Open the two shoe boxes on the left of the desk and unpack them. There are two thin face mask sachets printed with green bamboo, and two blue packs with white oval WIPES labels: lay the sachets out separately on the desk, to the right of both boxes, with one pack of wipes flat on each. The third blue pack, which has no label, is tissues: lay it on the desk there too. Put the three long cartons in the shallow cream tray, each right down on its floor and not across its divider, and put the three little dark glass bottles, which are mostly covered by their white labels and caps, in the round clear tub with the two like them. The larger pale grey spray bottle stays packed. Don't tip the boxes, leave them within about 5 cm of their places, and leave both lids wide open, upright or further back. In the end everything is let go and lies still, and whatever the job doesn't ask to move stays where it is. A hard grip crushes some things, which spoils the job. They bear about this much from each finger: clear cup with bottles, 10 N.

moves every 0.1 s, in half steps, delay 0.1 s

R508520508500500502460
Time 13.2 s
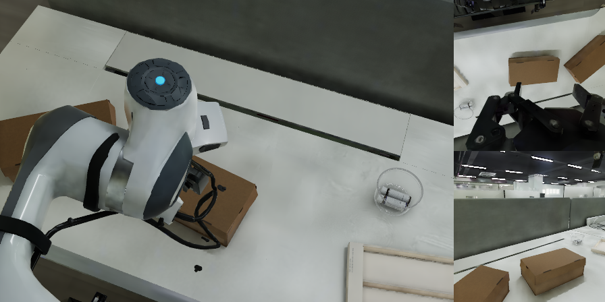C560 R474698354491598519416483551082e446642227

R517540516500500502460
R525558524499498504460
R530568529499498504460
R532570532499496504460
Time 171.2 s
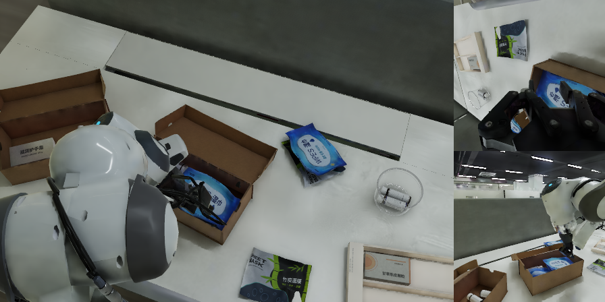C560 R485780375553584484422555530044e458638304

R462508567497508503500
R462508567497508503500
R462508569497510505500
R462508569497510505500
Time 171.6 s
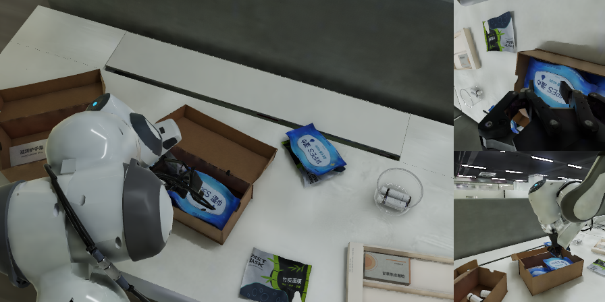C560 R479781385549586483421552533044e456642311

R462508569497510505500
R462508569497510505500
R473506547497508503500
R476506544497506503500
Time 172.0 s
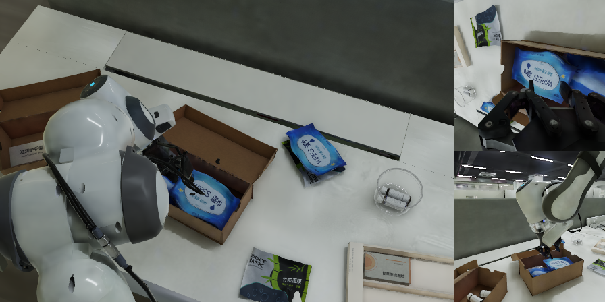C560 R473782395545587482421549537044e454646316

R479506538497506503500
R477502538497506505500
R484500527495506503500
R486500524495506503500
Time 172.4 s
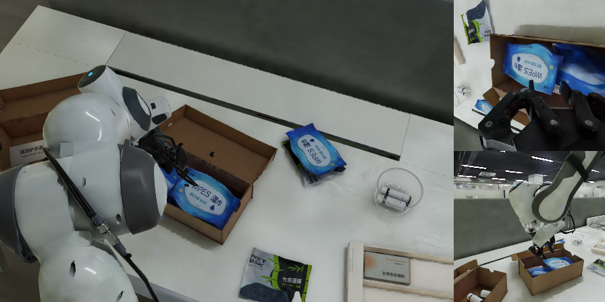C560 R470783401543588482421547539044e453649320

R487500520495506503500
R488500518495504503500
R490500516495504503500
R490500516495504503500
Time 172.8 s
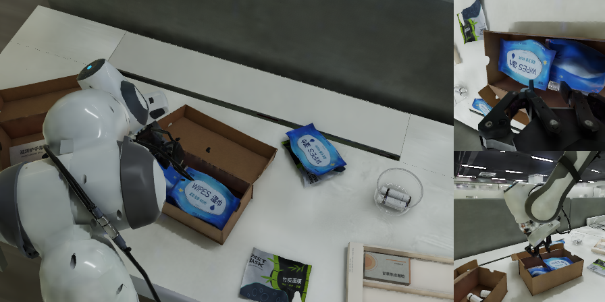C560 R468784404542589482421546540044e452651322

R491500514495504503500
R491498514497506503500
R493498511495504503500
R497498505495504503500
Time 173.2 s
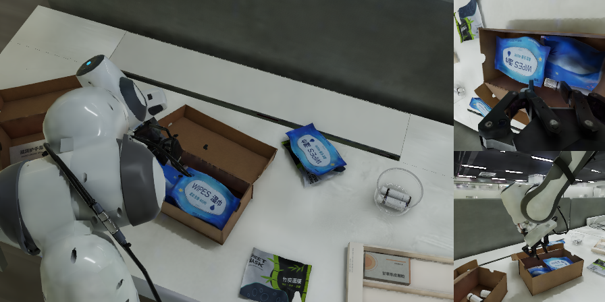C560 R467784407542589482421545541044e452653324

hold
R500496498
R501496496
R499494494
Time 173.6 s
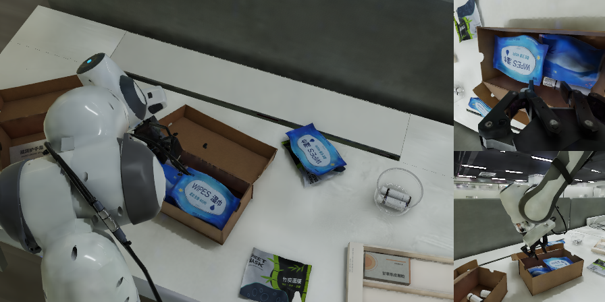C560 R467784407541589481421545541044e452653324

R501496496
hold
hold
hold
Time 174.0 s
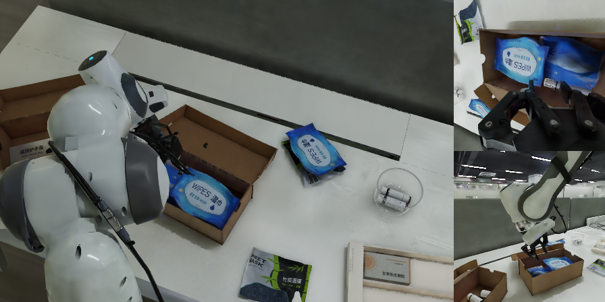C560 R467783407540589479421545541044e453653325

hold
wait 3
R510518492496502491494
R520536484492504482494
R527552481489506475500
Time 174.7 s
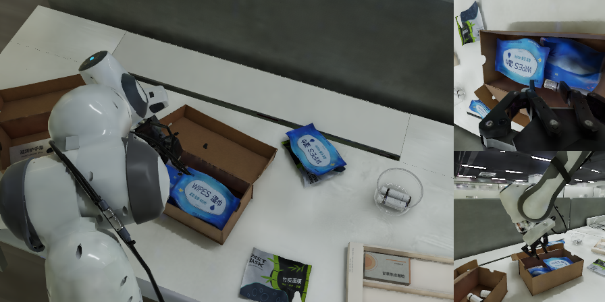C560 R468785405541588476421547540038e453655326

R533558483491506469500
R528542496496504474500
R526530502500502480500
R525518506504500484500
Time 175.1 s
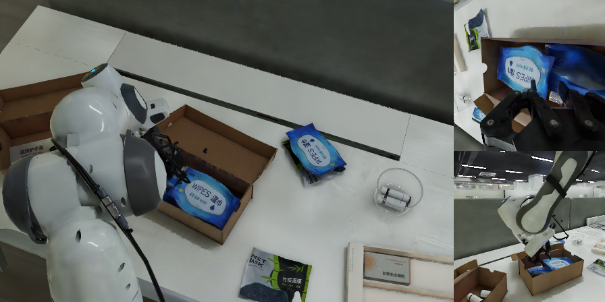C560 R470794402547583470426555538038e451660330

R528514504505500487500
R529514500507500487500
R528518502507500489500
R526518502508498490500
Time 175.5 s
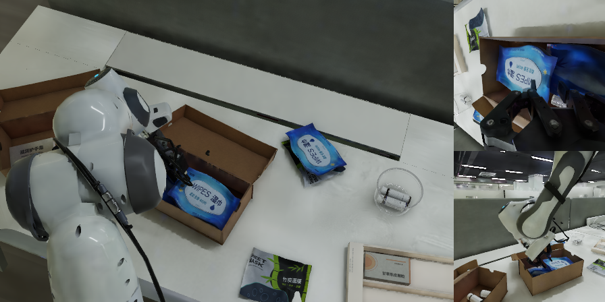C560 R473796400548582468428557538038e451662332

R524518503508498492500
R522518503510498492500
R520518502510498492500
R520516500510498492500
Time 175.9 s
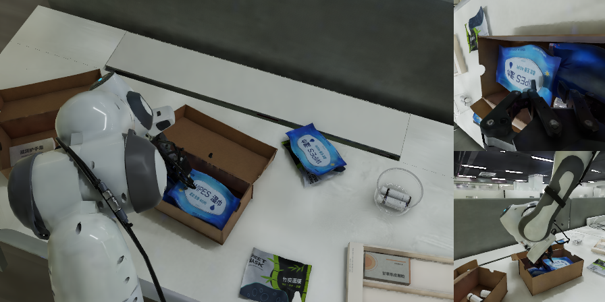C560 R474799400549581468428558538038e451664333

R520514500510498494500
R516510502510498494500
R514506501510498494500
R514504501510498494500
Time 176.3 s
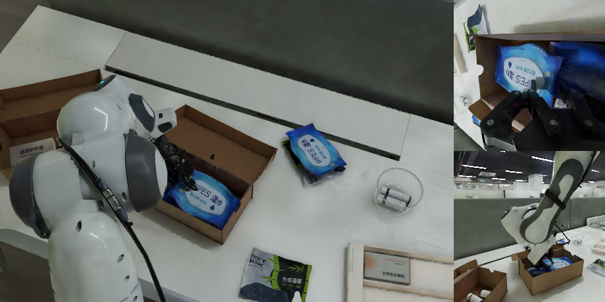C560 R475800400549581468428558538038e451664333

R514504501510498494500
R514504501510498494500
R512504501510498494500
R510502500507498495500
R505500497
R503500497
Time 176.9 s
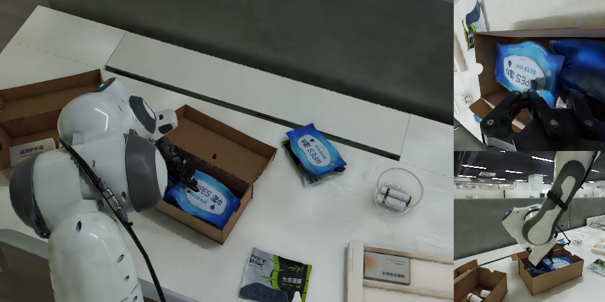C560 R476801400551581471429559539038e451664333

R503498497
R501498496
R501498496
R501498496
